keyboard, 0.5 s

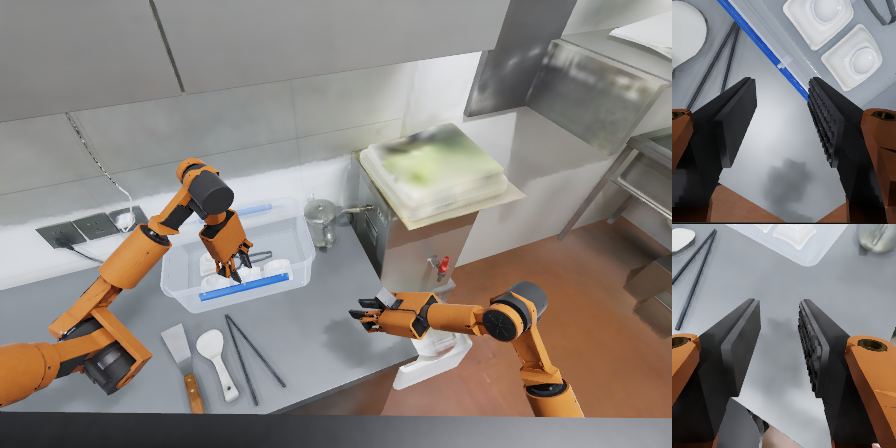R 51 649 353, -55 70 45, 63 0 78, 25. L -237 657 462, 2 100 8, 42 -8 91, 36. Base. Camera 846, 0 73 69, 100 0 0

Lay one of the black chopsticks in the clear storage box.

L> d20 f74 s93 k3 e17 j1 z2
